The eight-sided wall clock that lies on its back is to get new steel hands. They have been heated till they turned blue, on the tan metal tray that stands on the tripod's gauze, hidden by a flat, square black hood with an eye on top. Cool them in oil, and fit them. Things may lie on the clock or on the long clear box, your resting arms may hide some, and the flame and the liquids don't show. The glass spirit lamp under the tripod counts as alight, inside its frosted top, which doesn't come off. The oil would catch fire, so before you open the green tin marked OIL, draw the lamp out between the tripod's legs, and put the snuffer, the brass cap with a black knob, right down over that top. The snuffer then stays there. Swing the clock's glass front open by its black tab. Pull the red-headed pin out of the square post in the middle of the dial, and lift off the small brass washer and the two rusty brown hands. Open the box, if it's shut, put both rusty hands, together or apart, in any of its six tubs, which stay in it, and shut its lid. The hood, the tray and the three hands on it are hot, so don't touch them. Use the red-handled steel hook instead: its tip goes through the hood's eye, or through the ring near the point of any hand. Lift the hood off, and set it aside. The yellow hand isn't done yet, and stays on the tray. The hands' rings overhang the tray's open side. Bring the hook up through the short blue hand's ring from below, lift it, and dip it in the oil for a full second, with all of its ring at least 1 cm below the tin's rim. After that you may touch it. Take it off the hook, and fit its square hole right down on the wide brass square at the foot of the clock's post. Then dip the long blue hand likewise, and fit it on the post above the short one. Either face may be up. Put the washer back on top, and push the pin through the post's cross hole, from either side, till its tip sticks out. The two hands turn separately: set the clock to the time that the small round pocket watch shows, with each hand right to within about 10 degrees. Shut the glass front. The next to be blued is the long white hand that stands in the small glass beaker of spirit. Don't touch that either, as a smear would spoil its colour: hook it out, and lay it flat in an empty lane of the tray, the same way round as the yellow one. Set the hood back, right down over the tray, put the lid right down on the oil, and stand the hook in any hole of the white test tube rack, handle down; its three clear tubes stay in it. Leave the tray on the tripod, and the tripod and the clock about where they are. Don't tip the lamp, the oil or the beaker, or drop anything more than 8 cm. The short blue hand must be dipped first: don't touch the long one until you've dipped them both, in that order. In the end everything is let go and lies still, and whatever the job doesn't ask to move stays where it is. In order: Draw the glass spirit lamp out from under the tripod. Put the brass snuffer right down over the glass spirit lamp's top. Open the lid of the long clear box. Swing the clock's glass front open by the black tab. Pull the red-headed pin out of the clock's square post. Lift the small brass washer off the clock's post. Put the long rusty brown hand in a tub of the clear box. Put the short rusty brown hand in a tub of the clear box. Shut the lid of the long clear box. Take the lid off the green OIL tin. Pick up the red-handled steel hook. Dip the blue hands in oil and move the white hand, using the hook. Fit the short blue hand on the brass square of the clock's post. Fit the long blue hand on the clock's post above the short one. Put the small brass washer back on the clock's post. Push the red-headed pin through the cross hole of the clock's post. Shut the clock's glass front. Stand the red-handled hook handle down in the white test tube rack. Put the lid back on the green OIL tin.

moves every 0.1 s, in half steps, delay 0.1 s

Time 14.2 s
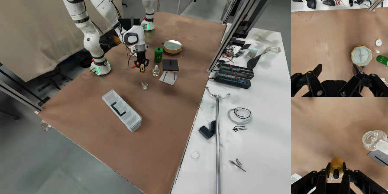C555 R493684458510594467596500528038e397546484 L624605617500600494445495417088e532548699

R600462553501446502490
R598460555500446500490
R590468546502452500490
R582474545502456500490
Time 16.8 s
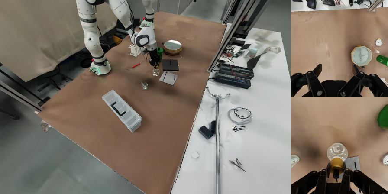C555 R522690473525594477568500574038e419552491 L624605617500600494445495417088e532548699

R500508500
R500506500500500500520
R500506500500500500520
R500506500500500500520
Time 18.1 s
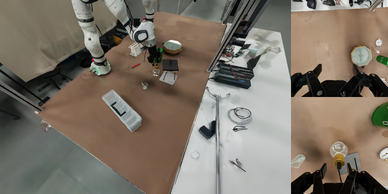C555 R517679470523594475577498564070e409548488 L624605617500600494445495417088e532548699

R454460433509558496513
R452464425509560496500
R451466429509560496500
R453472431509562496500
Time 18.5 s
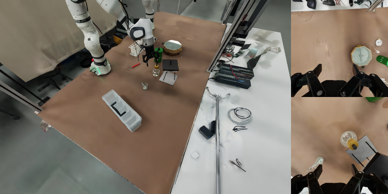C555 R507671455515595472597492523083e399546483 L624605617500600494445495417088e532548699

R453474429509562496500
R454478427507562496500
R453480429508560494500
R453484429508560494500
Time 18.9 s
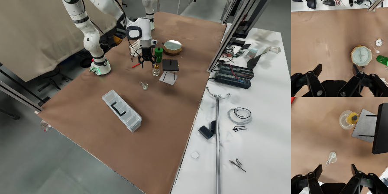C555 R498666439506596473596488476083e393545481 L624605617500600494445495417088e532548699

R451484429508562494500
R454486427507562496500
R455490430508560494500
R456492428508560494500
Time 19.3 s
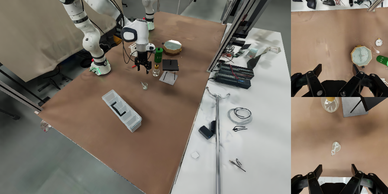C555 R487663423499597477574485434083e390545479 L624605617500600494445495417088e532548699

R454494427508562494500
R456496428508562494500
R458498428506562493500
R456500426506560493500
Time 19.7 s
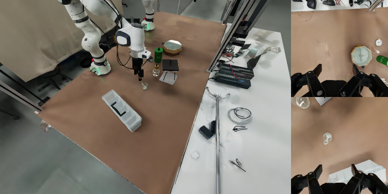C555 R477662406495598483534486407083e391546477 L624605617500600494445495417088e532548699

R456502426508560494500
R457506424508562494500
R457508424508562494500
R458514426506560493500
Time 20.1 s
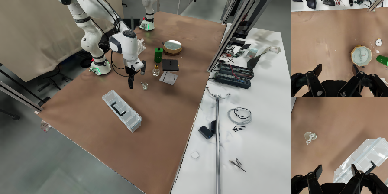C555 R467663390494599491486490401083e396547474 L624605617500600494445495417088e532548699

R457516424506560493500
R457520424506560491500
R459524422506560491500
R465528432506552493500
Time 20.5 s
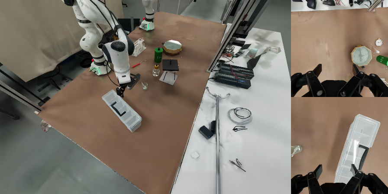C555 R457667373497600497443496418083e405550469 L624605617500600494445495417088e532548699

R472532444505544495500
R489538469503526495500
R494544484503512497500e520516476
R503526497e506508485
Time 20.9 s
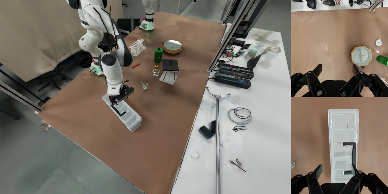C555 R452675365499600500426499432083e413554464 L624605617500600494445495417088e532548699

R500508498
R504494501
R501498504
hold
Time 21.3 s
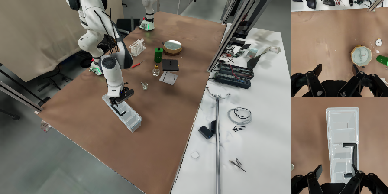C555 R453676364500600500426500433083e413554463 L624605617500600494445495417088e532548699

hold
hold
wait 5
R499520496500496500500
R498540493500494500500
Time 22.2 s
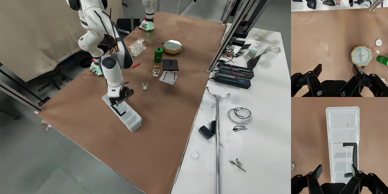C555 R452677365499600500427500432083e414555462 L624605617500600494445495417088e532548699

R500552492
R503546495
R505526497
R501518496
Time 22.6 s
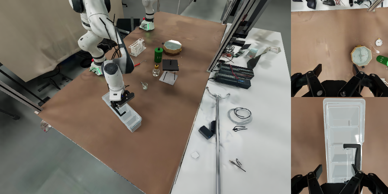C555 R452686364499600500428500431083e418558460 L624605617500600494445495417088e532548699

R501510496
R502506499
hold
hold
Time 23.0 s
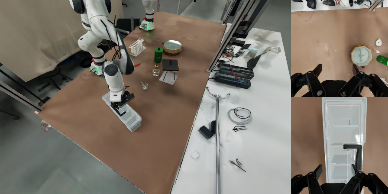C555 R452687364499600500428500431083e419558460 L624605617500600494445495417088e532548699

R500502498499500498460
R500500498498500500460
R500500500500500500460
R502500500500500500460
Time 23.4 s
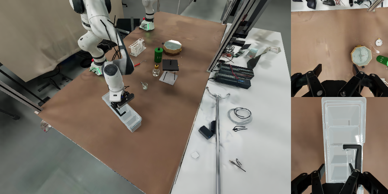C555 R452687364500600500428500431065e419558460 L624605617500600494445495417088e532548699

R502500500500500500460
R502500500500500500460
R502498500505500497460
R502494500508500492490
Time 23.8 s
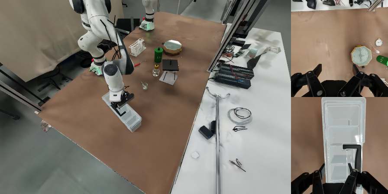C555 R452687364500600500428500431065e418558459 L624605617500600494445495417088e532548699

R502492500511500490490
R500492500509500490490
R500494500508500492490
R500494498511500490490
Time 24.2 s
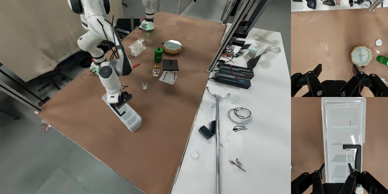C555 R452685363507600506428509431065e417558458 L624605617500600494445495417088e532548699

R500494498511500490490
R500494498510500492490
R500496498508500492490
R500494498508500492490
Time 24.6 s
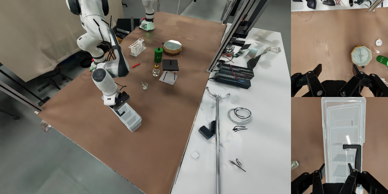C555 R451683363513598513429518432065e415559455 L624605617500600494445495417088e532548699

R500494498509500490490
R500494498511500490490
R500494498511500490490
R500494498510500492490
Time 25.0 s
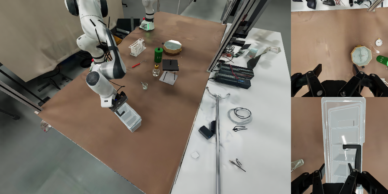C555 R451681363520596519430528434065e414559453 L624605617500600494445495417088e532548699

R500496498508500492490
R500496498508500492490
R500496498509500490490
R500496498511500490490
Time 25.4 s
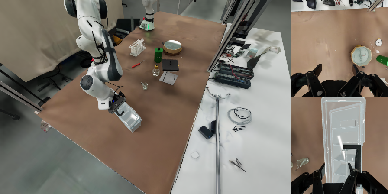C555 R450680362526594524432535435065e414561450 L624605617500600494445495417088e532548699

R500496498511498490490
R500496498510498492490
R500496498508500492490
R500496498509500490490
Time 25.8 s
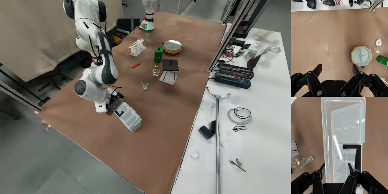C555 R450678362531590530435543438065e413562447 L624605617500600494445495417088e532548699

R499496498511500490490
R499496498511498490490
R500496498510498492490
R500498498508500492490
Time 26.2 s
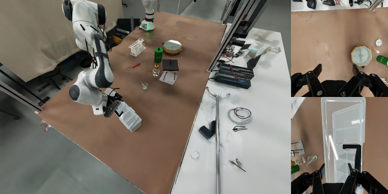C555 R449677361537586535438551441065e412564444 L624605617500600494445495417088e532548699

R502500500505500495490
hold
R504504501
R504504501
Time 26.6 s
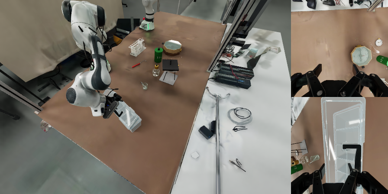C555 R449676361539584537439554442065e412565442 L624605617500600494445495417088e532548699

R504504501
R504504501
R504504501
R504504501
R504504501
R504504501
R504504501
R504504501
R504504501
R504504501500500500515
R504502501500500500515
R504502501500500500515
R500502498500500500509
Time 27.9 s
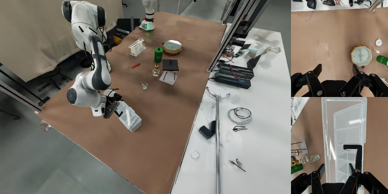C555 R450677361539584538439554442080e412565442 L624605617500600494445495417088e532548699

R497498497
R497498497
R498500500492500508500
R498502500484500517500
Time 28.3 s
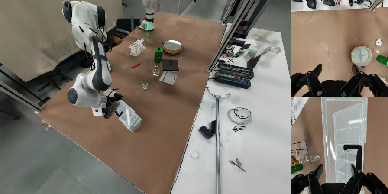C555 R449677360538585536439552441080e413564444 L624605617500600494445495417088e532548699

R501500504475500527500
R499498506472502530500
R492496500470502532500
R490494500470500530500
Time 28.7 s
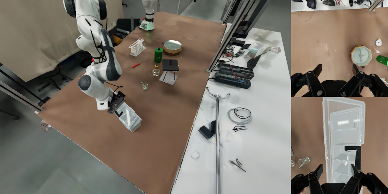C555 R450677361519596518430526433080e413559453 L624605617500600494445495417088e532548699

R490490500470500530500
R492490500470500530500
R490490498470502532500
R490490498470502532500
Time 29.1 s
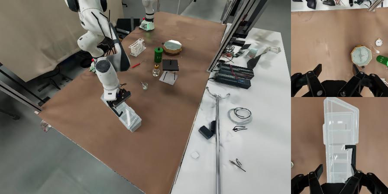C555 R449676360497600497428496431080e413555461 L624605617500600494445495417088e532548699

R491492496473500526500
R491496496478500523500
R475494484487502511500
R470488472495502503500
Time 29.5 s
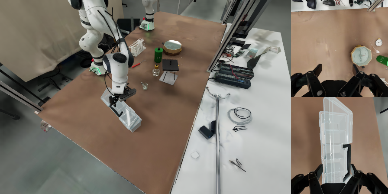C555 R448675359481596482431474433080e414554465 L624605617500600494445495417088e532548699

R456470461
R457456459
R453456458
R449464455
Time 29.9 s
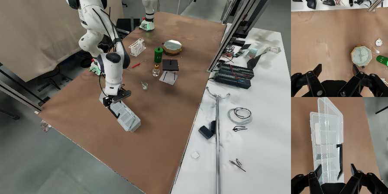C555 R439667351482597482430474433080e412554464 L624605617500600494445495417088e532548699

R444480449
R445488448
R452500451
R457504457
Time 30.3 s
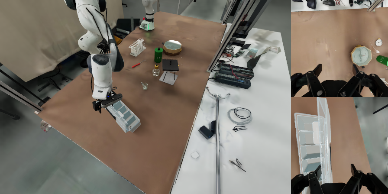C555 R428665341481597482430474433080e412555460 L624605617500600494445495417088e532548699

R467508465
R469508468
R484504482
R496500493
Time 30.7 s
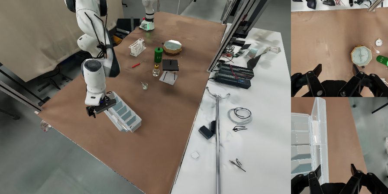C555 R422667335481597482430474433080e414557456 L624605617500600494445495417088e532548699

hold
hold
R496498499
hold
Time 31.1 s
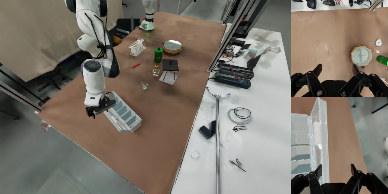C555 R422666335482597482430474433080e414558456 L624605617500600494445495417088e532548699

hold
hold
hold
R506486508 L481518493500498500460
R515472516 L463536485500498500460
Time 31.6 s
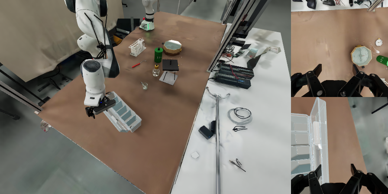C555 R423666335482597482430474433080e413557457 L623606617500600494446495416086e531548699

R516454518 L438562475500496500462
R511446515 L427572472502494499473
R504454509 L423578471502494499483
R504464507 L425576471500494498493
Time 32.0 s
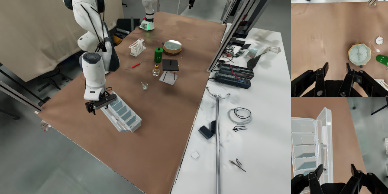C555 R426656338482597482430475433080e410554460 L608621611500600496448496415047e526546701

R501484504 L426574474500494500500
R500496502 L426574474500494500500
L423574469500494498500
L425574471500494498500
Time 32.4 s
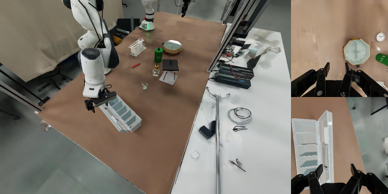C555 R426654339482597482430475433080e409553461 L592636604499600497452497412048e522546701

L426576474502494499500
L428576472502494500500
L429576470500494500500
L427576470500494498500
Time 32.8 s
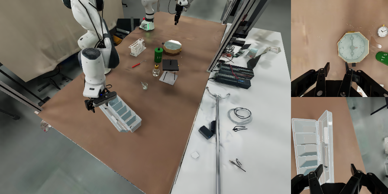C555 R426654339482597482430474433080e409553461 L576652598499600498456498410048e521546698

L427574470500494498500
L427574468502494499500
L429576468502494500500
L429576470500494500500
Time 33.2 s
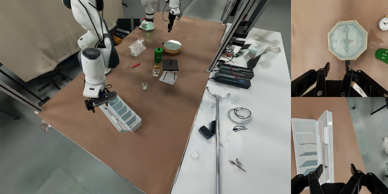C555 R426654339482597482430474433080e409553461 L560668592499600500459499409048e522548692

L433574471500494498500
L442574476
L469562484
L489550493
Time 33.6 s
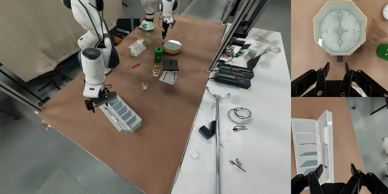C555 R426654339482597482430474433080e409553461 L547684587500600500461500408048e525551685

L506522501
L500506500
hold
hold
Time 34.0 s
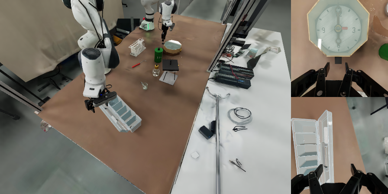C555 R426654339482597482430474433080e409553461 L548686587500600500462500408048e527553682

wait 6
L500522500500498500500
L500544498
L499554494
L501548494
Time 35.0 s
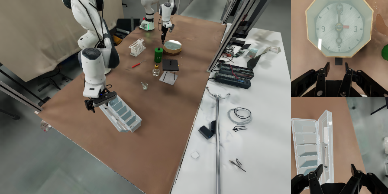C555 R426654339481597482430474433080e409553461 L548693587500600500462500407048e528554680

L501528496
L501520496
L499510496
L501504496
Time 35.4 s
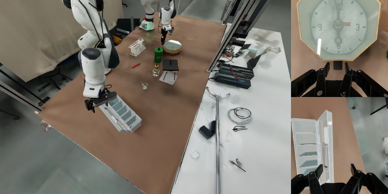C555 R426654339481597482430474433080e409553461 L548698587500600500462500407048e530556677

hold
hold
L500502498500500502460
L500502498500500502460
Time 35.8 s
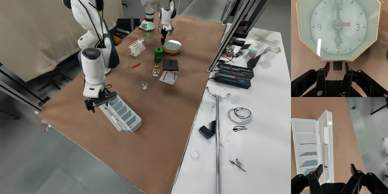C555 R426654339481597482430474433080e409553461 L548698587500600500463500407046e530556677

L500502498500500502460
L500500498500500500465
L500502500500500500473
L500502500500500500473
